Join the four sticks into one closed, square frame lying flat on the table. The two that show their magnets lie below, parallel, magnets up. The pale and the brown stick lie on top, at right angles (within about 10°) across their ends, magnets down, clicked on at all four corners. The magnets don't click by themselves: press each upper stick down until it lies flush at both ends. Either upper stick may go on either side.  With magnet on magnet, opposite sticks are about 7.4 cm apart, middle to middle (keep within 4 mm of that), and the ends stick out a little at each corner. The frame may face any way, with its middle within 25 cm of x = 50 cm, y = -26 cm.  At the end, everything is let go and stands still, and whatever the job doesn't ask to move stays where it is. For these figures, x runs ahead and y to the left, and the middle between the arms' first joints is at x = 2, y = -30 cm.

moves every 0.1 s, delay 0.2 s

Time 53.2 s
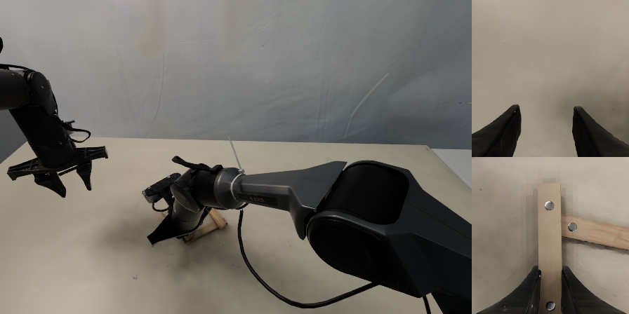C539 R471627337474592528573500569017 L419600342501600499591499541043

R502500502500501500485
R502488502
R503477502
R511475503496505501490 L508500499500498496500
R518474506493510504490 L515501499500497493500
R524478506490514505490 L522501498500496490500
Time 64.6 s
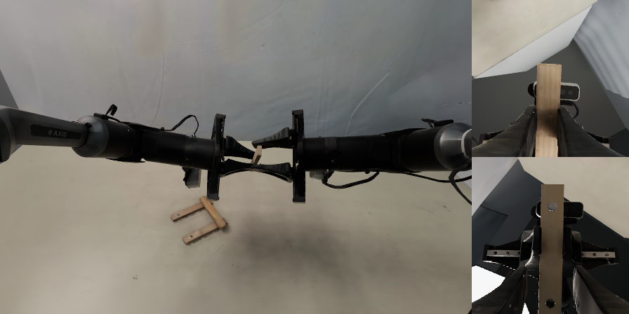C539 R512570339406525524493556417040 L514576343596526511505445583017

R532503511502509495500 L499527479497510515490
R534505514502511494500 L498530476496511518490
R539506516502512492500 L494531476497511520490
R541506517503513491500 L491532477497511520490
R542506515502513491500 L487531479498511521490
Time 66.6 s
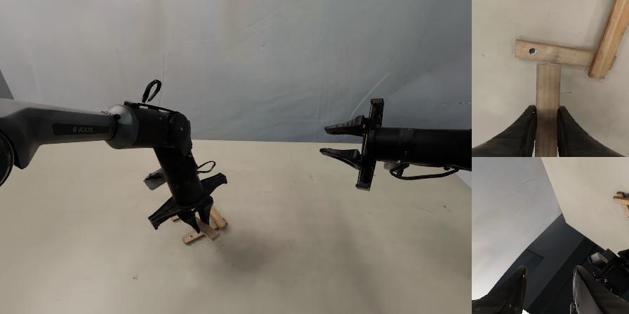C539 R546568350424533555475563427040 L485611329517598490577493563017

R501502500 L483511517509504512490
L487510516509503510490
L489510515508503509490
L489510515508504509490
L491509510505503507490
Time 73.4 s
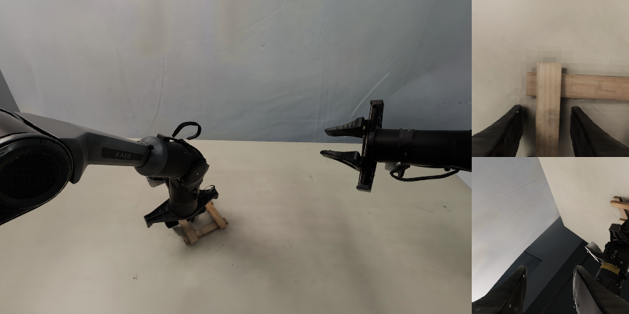C539 R547569350424535555476564427040 L473626342485597516584505553039

L505464491491499492500
L506463488488499491500
L506465488487500490500
L507467488487500489500
L505477491490500492500
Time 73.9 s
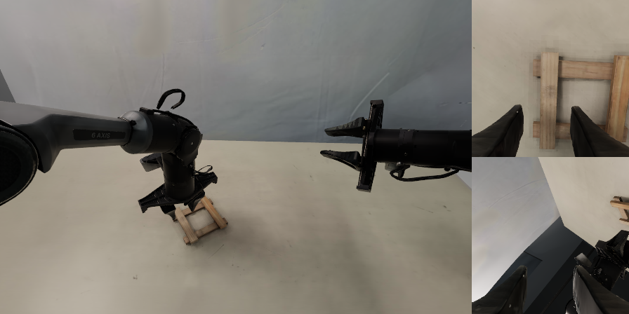C539 R547569350424535555476564427040 L474613340492599509584503554039

L504485494494500495500
L503491497497500497500
L503494498
L502494499
L502494499
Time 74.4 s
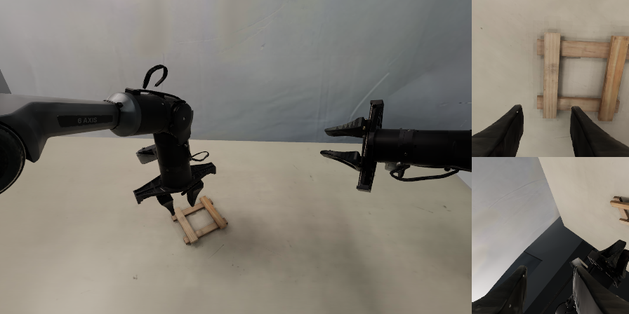C539 R547569350424535555476564427040 L475608338499600499584502554039

L502494499
L502494499
L502494499
L502494500
L501496500
L500498500
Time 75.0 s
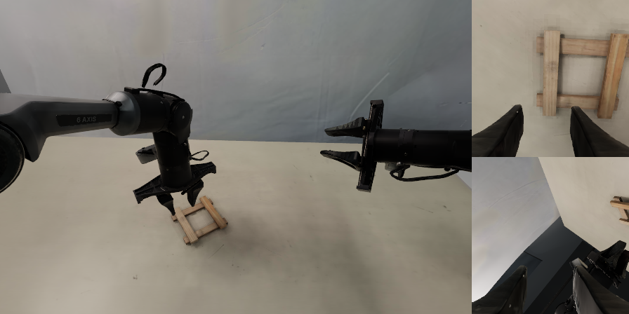C539 R547569350424535555476564427040 L475607338500600498584501554039

hold
hold
hold
hold
hold
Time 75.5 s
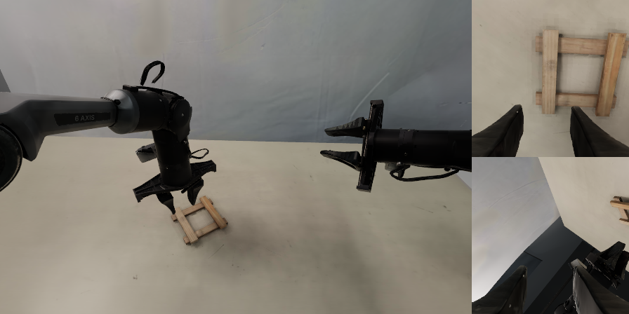C539 R547569350424535555476564427040 L475606338500600498584501554039

hold
hold
hold
hold
hold
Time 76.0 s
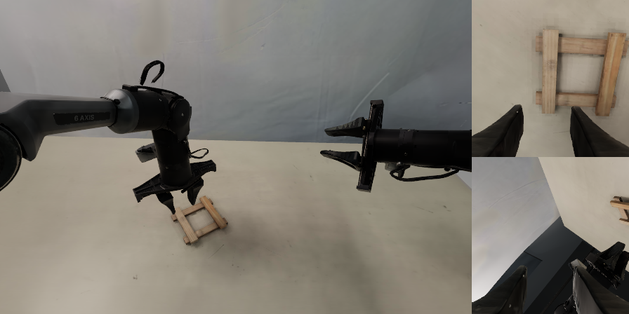C539 R547569350424535555476564427040 L475606338500600498584501554039

hold
hold
hold
hold
hold
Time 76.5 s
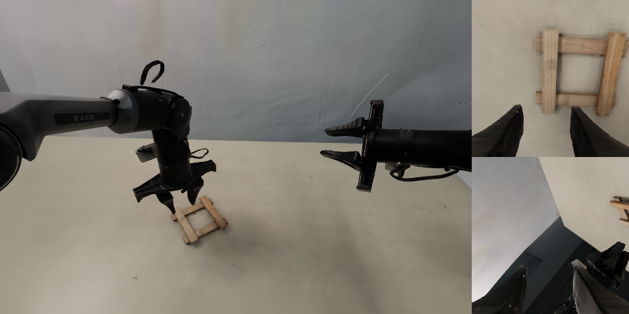C539 R547569350424535555476564427040 L475606338500600498584501554039

done
